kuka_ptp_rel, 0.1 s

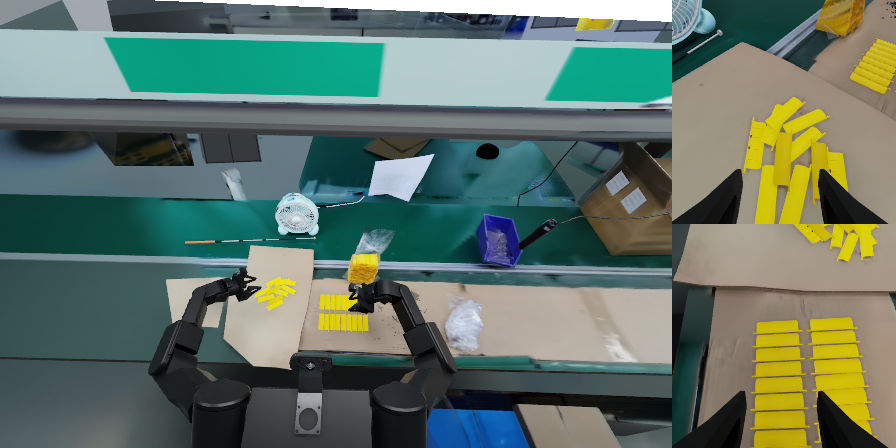R joints -38 30 33 -78 -63 65 68, 441 -116 154, 3 71 -71, 100 -5 0, 45. L joints 37 -43 -31 58 42 -56 -18, 540 285 125, 50 -72 -49, -82 -57 0, 49. Camera -127 -50 1264, 67 0 -75, 1 -100 1

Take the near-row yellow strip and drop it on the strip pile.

END
